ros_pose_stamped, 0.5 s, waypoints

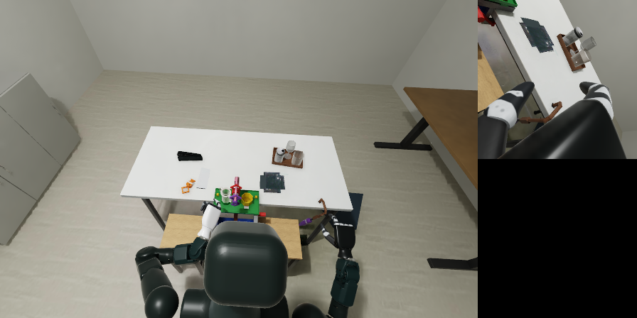R 393 -379 205, 84 39 -38, 53 -43 73, 51, tips 10 62 189, 26 129 188, 7 87 132, -14 98 127, -34 112 121. L 436 162 165, 88 22 -42, 47 -52 71, 47, tips 9 94 187, -1 144 196, 15 94 146, 37 102 140, 57 114 132. Camera -41 1 1134, 62 4 -78, 10 -99 2
right_pose: {position: {x: 0.3927, y: -0.3792, z: 0.2046}, orientation: {x: 0.649, y: 0.516, z: 0.543, w: 0.129}}
right_gripper: {position: 0.0510}
right_thumb: {thumb_x: 0.0100, thumb_y: 0.0621, thumb_z: 0.1894}
right_index: {index_x: 0.0259, index_y: 0.1292, index_z: 0.1879}
right_middle: {middle_x: 0.0071, middle_y: 0.0872, middle_z: 0.1315}
right_ring: {ring_x: -0.0145, ring_y: 0.0982, ring_z: 0.1268}
right_little: {little_x: -0.0337, little_y: 0.1123, little_z: 0.1211}
left_pose: {position: {x: 0.4364, y: 0.1620, z: 0.1646}, orientation: {x: 0.708, y: 0.457, z: 0.510, w: 0.174}}
left_gripper: {position: 0.0470}
left_thumb: {thumb_x: 0.0092, thumb_y: 0.0940, thumb_z: 0.1873}
left_index: {index_x: -0.0007, index_y: 0.1442, index_z: 0.1957}
left_middle: {middle_x: 0.0152, middle_y: 0.0936, middle_z: 0.1457}
left_ring: {ring_x: 0.0370, ring_y: 0.1023, ring_z: 0.1398}
left_little: {little_x: 0.0572, little_y: 0.1137, little_z: 0.1315}

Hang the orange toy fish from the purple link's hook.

right_pose: {position: {x: 0.3925, y: -0.3793, z: 0.2015}, orientation: {x: 0.651, y: 0.519, z: 0.539, w: 0.128}}
right_gripper: {position: 0.0543}
right_thumb: {thumb_x: 0.0100, thumb_y: 0.0623, thumb_z: 0.1894}
right_index: {index_x: 0.0258, index_y: 0.1286, index_z: 0.1879}
left_pose: {position: {x: 0.4776, y: 0.2197, z: 0.1218}, orientation: {x: 0.624, y: 0.671, z: 0.318, w: 0.243}}
left_gripper: {position: 0.0524}
left_thumb: {thumb_x: 0.0093, thumb_y: 0.0943, thumb_z: 0.1871}
left_index: {index_x: -0.0006, index_y: 0.1439, index_z: 0.1957}
